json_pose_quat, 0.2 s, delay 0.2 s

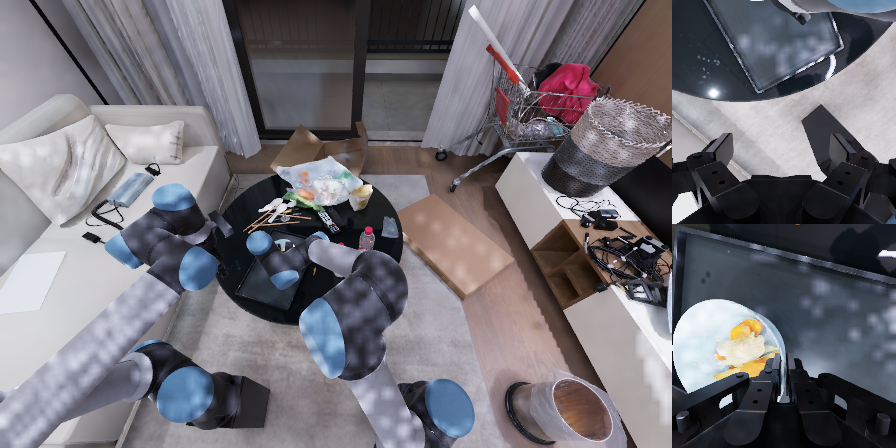R 472 201 76, 30 0 -95, -95 -1 -30, 4. L 325 328 309, -4 1 -100, -68 -73 2, 85. Camera -49 -62 1000, 62 3 -78, 4 -100 -1
{"right": {"position": [0.472, 0.201, 0.076], "rotation": [0.106, -0.704, 0.694, -0.107], "gripper": 0.004}, "left": {"position": [0.325, 0.328, 0.309], "rotation": [0.003, 0.930, -0.367, -0.022], "gripper": 0.085}}

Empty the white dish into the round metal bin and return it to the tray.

{"right": {"position": [0.504, 0.143, 0.175], "rotation": [0.110, -0.722, 0.675, -0.103], "gripper": 0.000}}
